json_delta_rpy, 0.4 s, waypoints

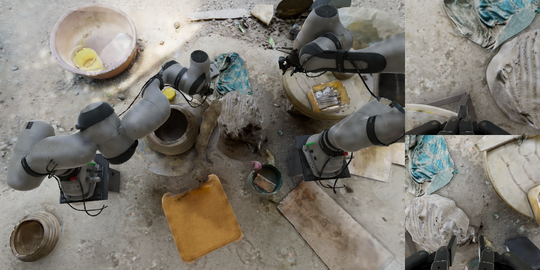R 330 -442 529, 0 0 -100, -30 -95 0, 35. L 343 -32 347, 2 -2 -100, -34 -94 1, 0. Camera -230 -1 1448, 30 -1 -95, -9 -100 -2

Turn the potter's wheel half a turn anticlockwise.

{"right": {"position": {"x": 0.1, "y": 0.1, "z": 0.0}, "grip": 0.38}, "left": {"position": {"x": 33.1, "y": 80.0, "z": 0.2}, "rotation": {"roll": 1.3, "pitch": 1.2, "yaw": 0.0}}}
